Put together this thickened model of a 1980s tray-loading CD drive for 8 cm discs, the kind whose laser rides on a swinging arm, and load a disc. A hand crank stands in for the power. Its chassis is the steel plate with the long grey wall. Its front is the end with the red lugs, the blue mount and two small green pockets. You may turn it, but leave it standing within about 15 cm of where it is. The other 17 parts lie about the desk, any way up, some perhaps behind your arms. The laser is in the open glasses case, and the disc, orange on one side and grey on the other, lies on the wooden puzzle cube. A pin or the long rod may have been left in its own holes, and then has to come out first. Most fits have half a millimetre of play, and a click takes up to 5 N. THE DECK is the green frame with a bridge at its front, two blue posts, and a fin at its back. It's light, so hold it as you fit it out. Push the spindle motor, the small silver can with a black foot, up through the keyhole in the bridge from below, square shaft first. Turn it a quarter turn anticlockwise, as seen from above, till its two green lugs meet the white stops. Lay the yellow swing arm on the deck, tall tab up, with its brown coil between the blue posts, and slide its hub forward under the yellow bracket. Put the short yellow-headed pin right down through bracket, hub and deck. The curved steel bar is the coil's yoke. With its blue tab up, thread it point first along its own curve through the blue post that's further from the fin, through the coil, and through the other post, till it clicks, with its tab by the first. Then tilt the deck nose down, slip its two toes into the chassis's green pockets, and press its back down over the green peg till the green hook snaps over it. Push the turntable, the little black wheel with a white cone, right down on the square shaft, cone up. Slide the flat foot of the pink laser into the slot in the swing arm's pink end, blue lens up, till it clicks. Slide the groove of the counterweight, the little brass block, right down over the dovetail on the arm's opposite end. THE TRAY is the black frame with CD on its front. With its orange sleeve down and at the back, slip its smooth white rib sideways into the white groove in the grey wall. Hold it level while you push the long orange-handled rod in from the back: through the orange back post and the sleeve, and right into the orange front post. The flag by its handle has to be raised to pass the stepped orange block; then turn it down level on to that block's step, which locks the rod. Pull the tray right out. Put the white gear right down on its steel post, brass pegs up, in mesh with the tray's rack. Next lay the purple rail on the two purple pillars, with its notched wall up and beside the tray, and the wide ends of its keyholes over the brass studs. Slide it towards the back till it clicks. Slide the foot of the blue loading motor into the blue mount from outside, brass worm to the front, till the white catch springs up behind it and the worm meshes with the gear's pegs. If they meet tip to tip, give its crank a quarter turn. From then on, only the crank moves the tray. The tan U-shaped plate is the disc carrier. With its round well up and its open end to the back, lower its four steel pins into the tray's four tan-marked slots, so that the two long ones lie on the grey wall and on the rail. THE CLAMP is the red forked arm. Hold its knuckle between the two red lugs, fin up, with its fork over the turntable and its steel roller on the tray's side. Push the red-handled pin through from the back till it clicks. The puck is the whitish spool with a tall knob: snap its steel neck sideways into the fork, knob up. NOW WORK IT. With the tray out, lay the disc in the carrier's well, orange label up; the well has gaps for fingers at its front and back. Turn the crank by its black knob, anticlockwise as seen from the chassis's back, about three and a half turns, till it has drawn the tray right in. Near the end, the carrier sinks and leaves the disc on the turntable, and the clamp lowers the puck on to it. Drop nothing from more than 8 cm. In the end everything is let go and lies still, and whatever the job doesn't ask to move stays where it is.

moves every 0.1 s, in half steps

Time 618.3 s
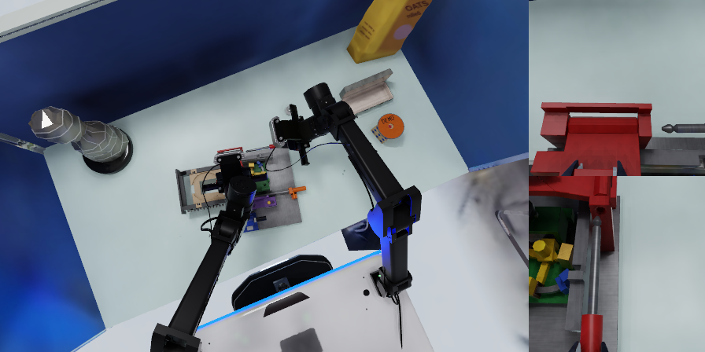C581 R509721308431571483483507598012 L478717295487562578599500517020

hold
hold
hold
L498502499498500499490
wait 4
R498504499507500505490
R496510500514502508490
R496504505514502508490
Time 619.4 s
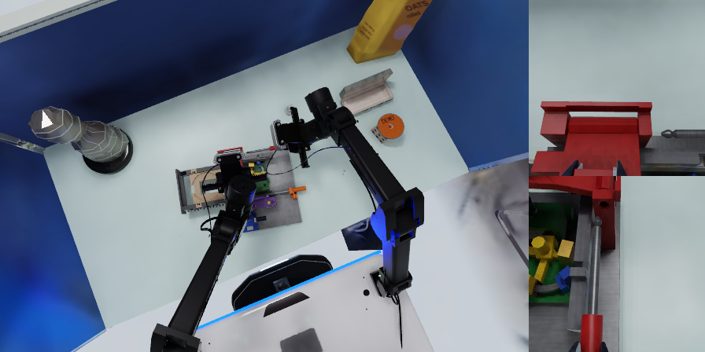C581 R509723307430570486484503599012 L478717295487562577599500516020

R495498509509502505490
R498496506
hold
hold
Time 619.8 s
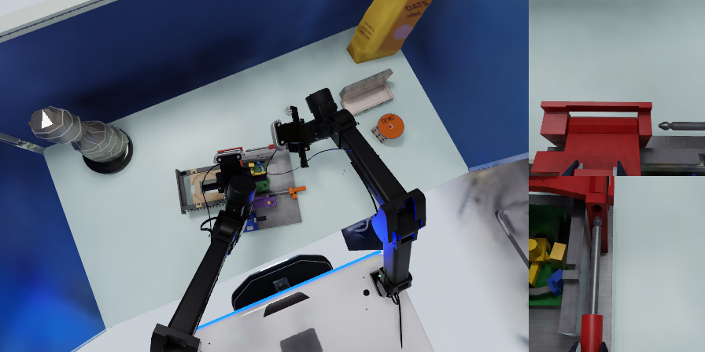C581 R509722308428569489484500599012 L478717295487562577599500516020

R494500498
R488500498
R488500498
R486500499
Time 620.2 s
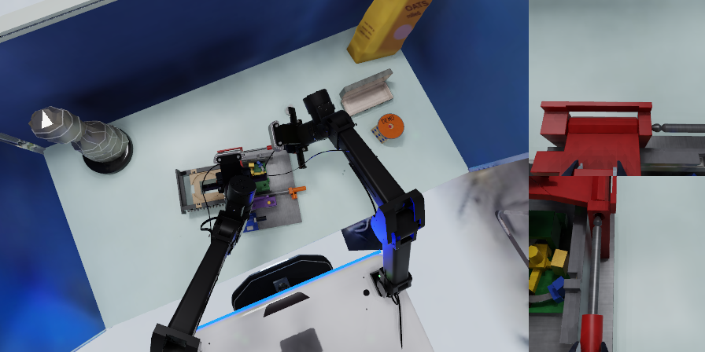C581 R507722307428569488484500599012 L478717295487562577599500516020

R487500499
R489500500
R493500502
R495500502
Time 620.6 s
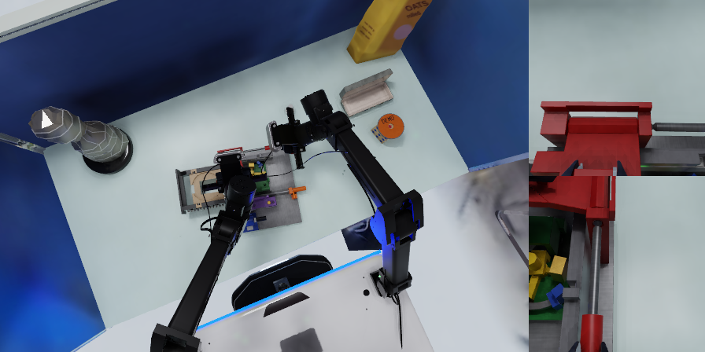C581 R506722307428569489485500599012 L478717295487562577599500516020

hold
hold
hold
hold
R494500500504498501490
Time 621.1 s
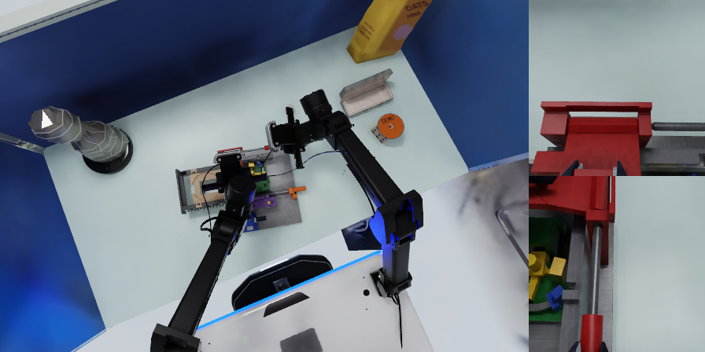C581 R506722307428569489484500599012 L478717295487562577599500516020

R490500498509498504490
R488498498509498505490
R489496496
R491496496
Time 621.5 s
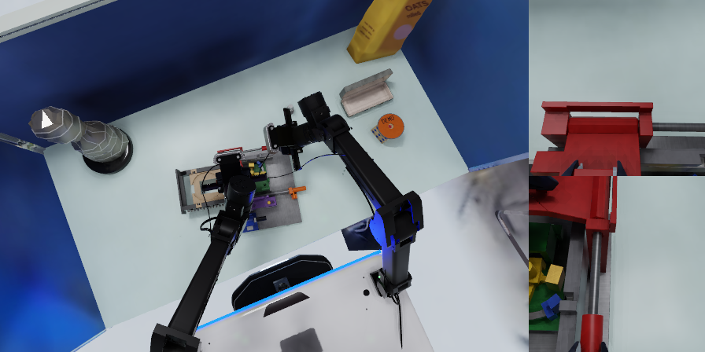C581 R504722307427568490484496599012 L478717295487562577599500517020

R489496496
R493496495
R495496496
R497496497
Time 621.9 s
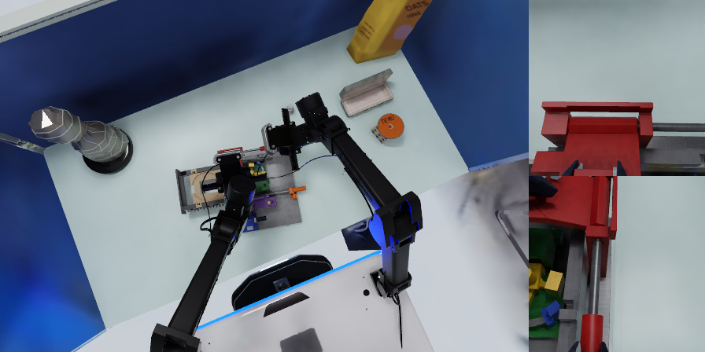C581 R502722306427567491484496599012 L478717295487562577599500517020

R497496497
R499496497
R499496497
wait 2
R493498497
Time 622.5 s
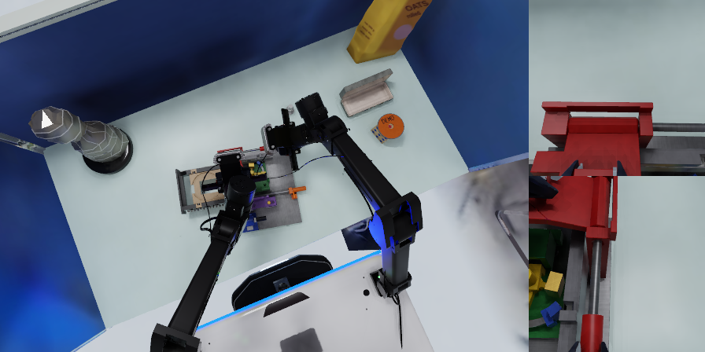C581 R502722306427568491484496599012 L478717295487562577599500516020

R486500497
R486500497
R484498496
R480498496
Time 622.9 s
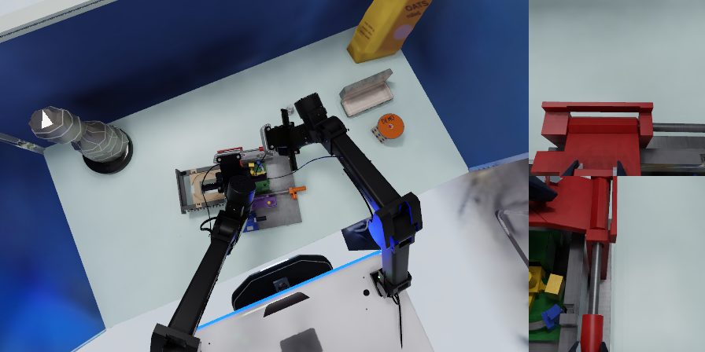C581 R502722306427568491484496599012 L478717295487562577599500516020

R480500496
R477500498
R479500498
R477502498499498502490
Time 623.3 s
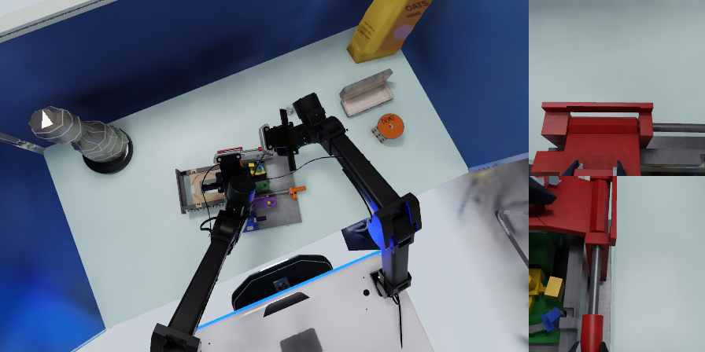C581 R501722306428569491485497599011 L478717295487562577599500516020

R479502498
R481502499
R483500500
R486502499
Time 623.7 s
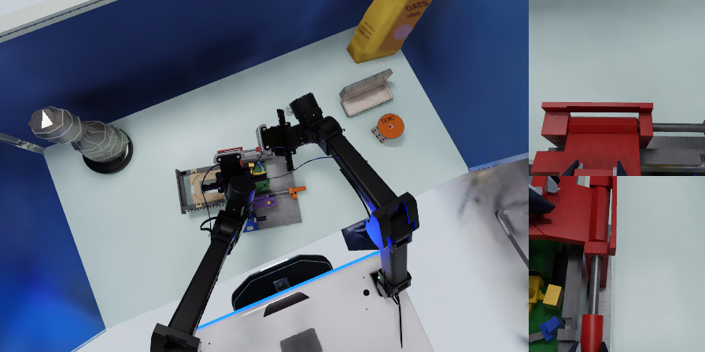C581 R500722306428569491484497599011 L478717295487562577599500516020

R492502499
hold
hold
R504500501
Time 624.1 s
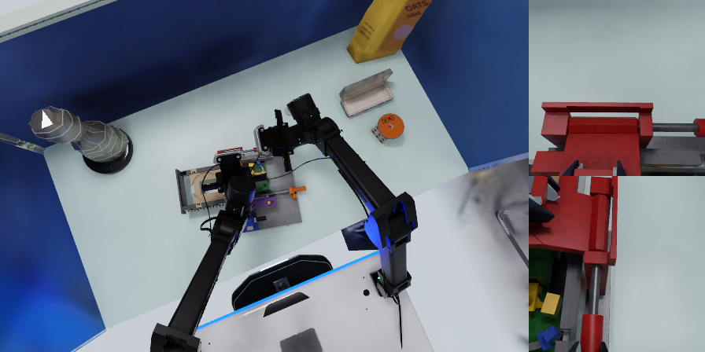C581 R498722305427568491483496599011 L478717295487562577599500516020

R504500501
R504500501
hold
L500500500500500500514
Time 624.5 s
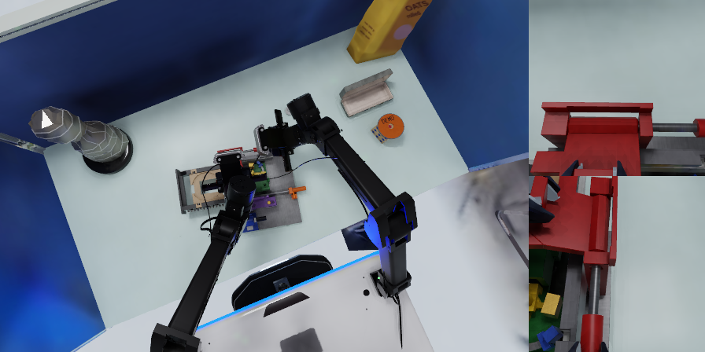C581 R498722305427568490483496599011 L478717295487562577599500516021

L500500500500500500510
L500500500500500500507
hold
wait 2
L500492494
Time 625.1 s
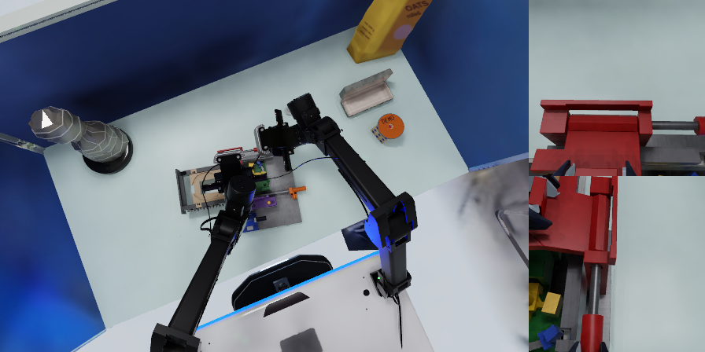C581 R498722305427568490484497599011 L478717294487563577599500516029

L501488487
L504472474
L504458463
L503456458
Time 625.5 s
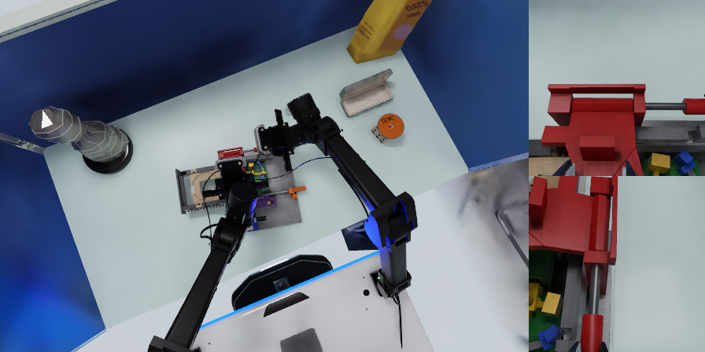C581 R498722305427568490484497599011 L480713289488563577599500515029

L503460460
L499476476
L497488490
L494496498
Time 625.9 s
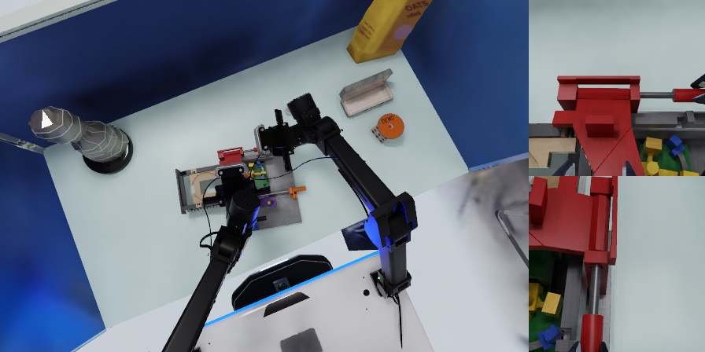C581 R498722305427568490484497599012 L480710285488563577599500516029

L494496498
L494496498
L494494498
L496494499
L498496499
hold
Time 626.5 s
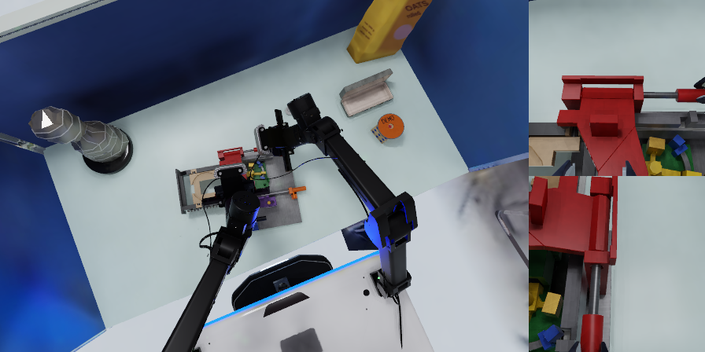C581 R498722305427568490484497599011 L480709285487562577599500516029

hold
L490494509496504494500
L481488516490510487500
L468484528485516479472
L464488531480522475472
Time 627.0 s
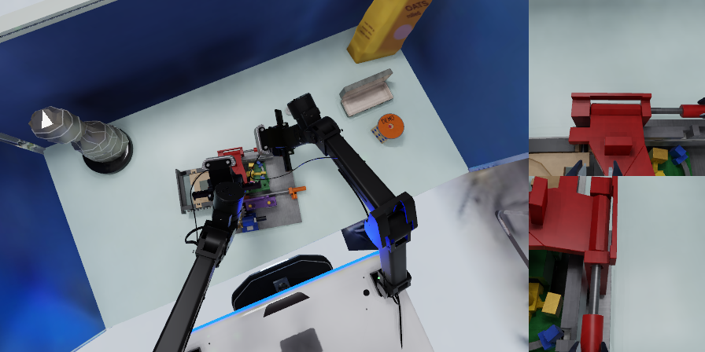C581 R498722305427568490484497599011 L476706288494566575599493513016

L464508531475528471485
L467524530473530470500
L470546527475528471500
L476554523478526474500
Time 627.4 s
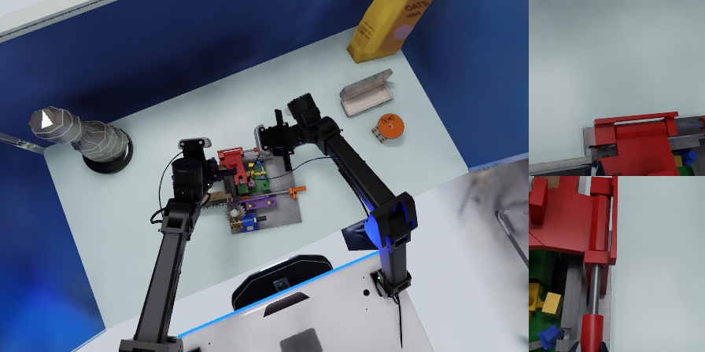C581 R498722305427568490484497599011 L466708295516575565597476503000

L488544515484520481500
L496536509489518485500
L499530508492514488500
L497532507494512489500
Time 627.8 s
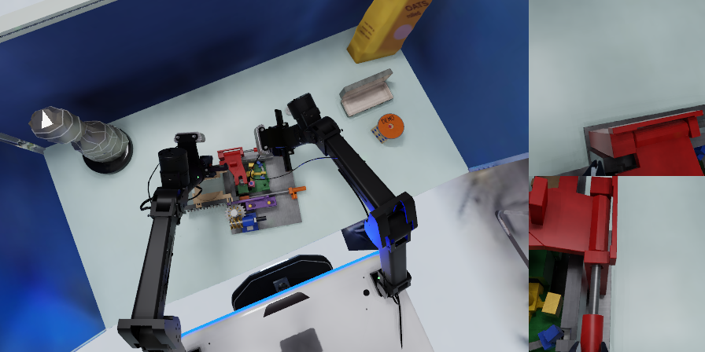C581 R498722305427568490484497599011 L463716298530578555594466497000

L495530507495510492500
L500518506497508492500
L503514503498508495500
L506516500500506496500
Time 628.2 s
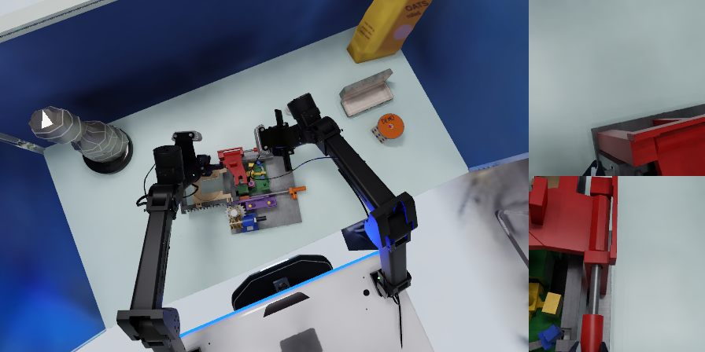C581 R498722305427568490484497599011 L461719299533578553593464496000

L506520500500506496500
L506520502500504496500
L506520502500506496500
L506518502
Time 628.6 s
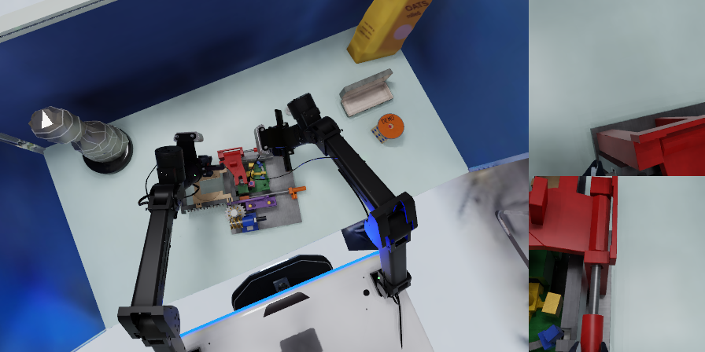C581 R498722305427568490484497599011 L462722299534578553593463495000

L504512501
L504508500
L506504500
L506504500
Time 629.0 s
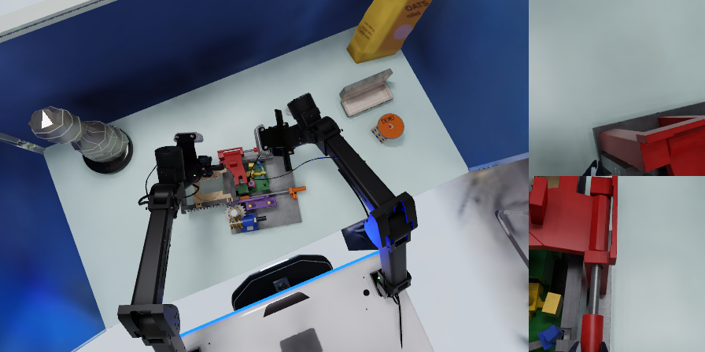C581 R498722305427568490484497599011 L462723299534578552593463495000

L506502500
L504504501
hold
hold
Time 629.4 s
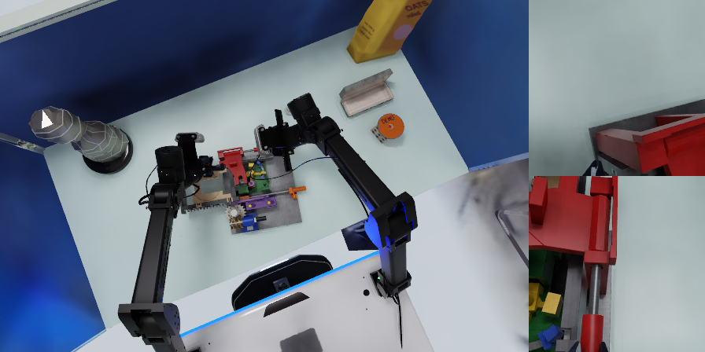C581 R498722305427568490484497599011 L462723299536578552592462493000

hold
L508498501
L516498504
L520498504
L525500503
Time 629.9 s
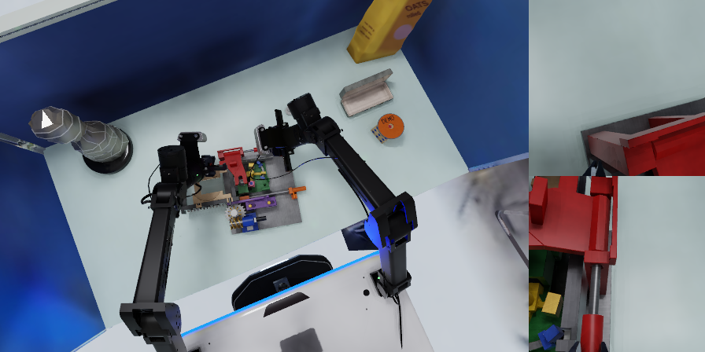C581 R498722305427568490484497599011 L465723299537577552592462492000

L514500503
L510500502
L511498500501500498500
L513498501
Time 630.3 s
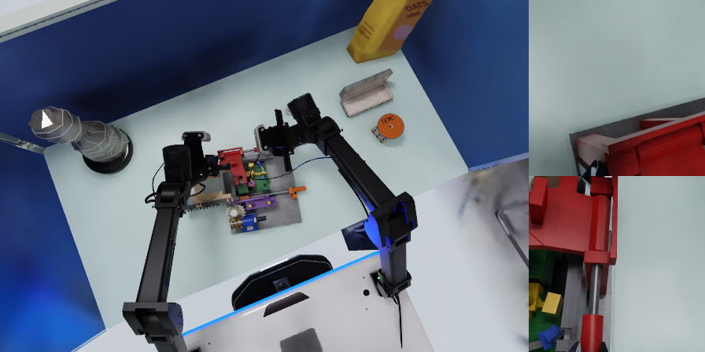C581 R498722305427568490484497599011 L467723300537577552592462492000

L516498498499502497500
L520496497500504496500
L525496497500504496500
L525496497500504496500
L525494497500504496500
L523494496500504494500
L523494496500504494500
L525494497500504494500
L525494497500504496500
L523494496500506496500
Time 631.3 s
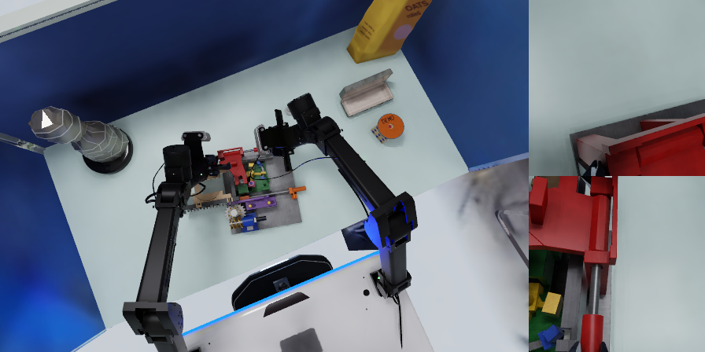C581 R498722305427568490484497599011 L467723300537577552592461493000

L523496496500506496500
L520496497500506494500
L520496497500506494500
R494502498 L520496497500506496500
R489502496 L520496497500506494500
R490500498 L520496497500506494500
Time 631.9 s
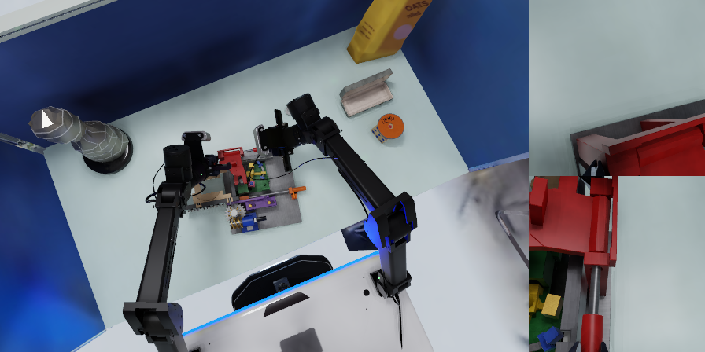C581 R498722305427568490484497599011 L467723300536577552592462493000

R486502497 L520496497500506494500
R484502496 L520496497500506494500
R484500496 L520496497500506494500
R484500496 L520494497500506494500
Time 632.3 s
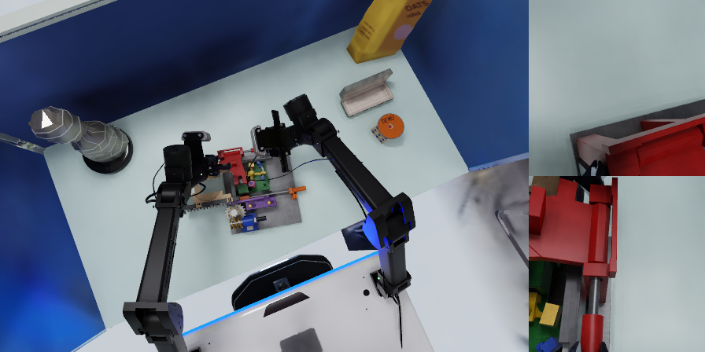C581 R496722305427568491484496599011 L467723300536577552592462493000

R483500495 L520494497500506494500
R481500495 L520496497500506494500
R481500495 L520496497500506494500
R481500495 L520496497500506494500
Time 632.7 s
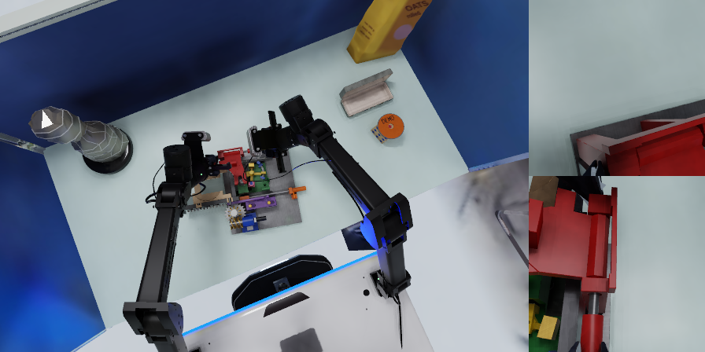C581 R493722305427568491484496599011 L467723300536577552592462493000

R481500495 L520496497500506494500
R481500495 L520496497500506494500
R481500495 L520496497500506494500
R476498491501496503490 L520496497500506494500
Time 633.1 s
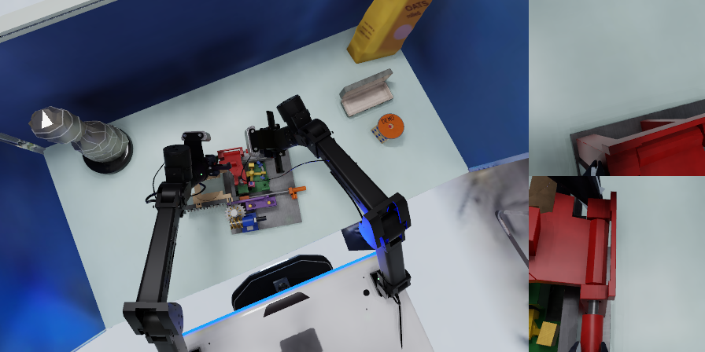C581 R492722304428569491484497599011 L467723300536577552592462493000

R472494489500494504490 L520494497500506494500
R478494489500496504490 L520496497500506494500
R482492486497494507490 L520496497500506494500
R479490483499494508490 L520496497500506494500
